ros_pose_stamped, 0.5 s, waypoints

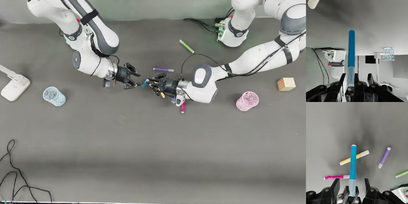R 379 -80 169, -13 62 -77, -99 -3 15, 46. L 385 -22 161, -38 -88 -29, 92 -38 -4, 16. Camera 832 34 1057, -34 -4 -94, -1 100 -4
right_pose: {position: {x: 0.3791, y: -0.0804, z: 0.1691}, orientation: {x: -0.656, y: 0.674, z: 0.287, w: 0.181}}
right_gripper: {position: 0.0459}
left_pose: {position: {x: 0.3848, y: -0.0225, z: 0.1612}, orientation: {x: 0.662, y: 0.455, z: -0.504, w: 0.318}}
left_gripper: {position: 0.0162}

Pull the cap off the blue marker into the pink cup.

right_pose: {position: {x: 0.3745, y: -0.0583, z: 0.1347}, orientation: {x: -0.649, y: 0.681, z: 0.288, w: 0.180}}
left_pose: {position: {x: 0.3849, y: -0.0225, z: 0.1610}, orientation: {x: 0.661, y: 0.455, z: -0.504, w: 0.318}}
left_gripper: {position: 0.0002}
